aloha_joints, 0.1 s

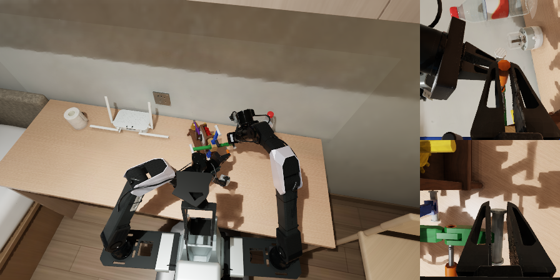R joints 24 121 -113 45 9 5, 445 -113 144, 38 37 -85, 38 -90 -22, 14. L joints -53 122 -56 -61 6 103, 350 -95 150, 65 -73 -20, -7 21 -98, 10. Camera -130 -29 989, 56 2 -83, 5 -100 2
[-0.919, 2.133, -0.985, -1.062, 0.106, 1.796, 0.11, 0.423, 2.114, -1.968, 0.793, 0.149, 0.090, 0.15]

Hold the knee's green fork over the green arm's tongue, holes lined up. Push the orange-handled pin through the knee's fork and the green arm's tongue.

[-0.901, 2.134, -1.001, -1.039, 0.080, 1.798, 0.00, 0.423, 2.114, -1.968, 0.792, 0.148, 0.091, 0.00]
